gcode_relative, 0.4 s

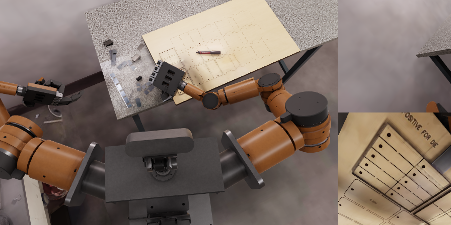R 408 -20 23, 22 -11 -97, -93 -33 -17, 21, tips -96 -78 145, -90 -106 144, -59 -111 138, -37 -90 44, -19 -109 35. L 438 516 94, 94 2 -35, 1 -100 -1, 151, tips -94 46 167, -183 208 115, -159 231 111, -37 91 43, -19 109 34. Camera -159 -22 1264, 31 -1 -95, -9 -100 -1

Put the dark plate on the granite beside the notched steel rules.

T1 G91 G1 X-0.1 Y0.0 Z3.0 A0.0 B0.0 C0.0 S17.7
T1 M100 (thumb) -1.2 -1.0 -1.0
T1 M100 (index) -0.5 0.3 -2.6
T1 M100 (middle) -0.7 -1.1 0.5
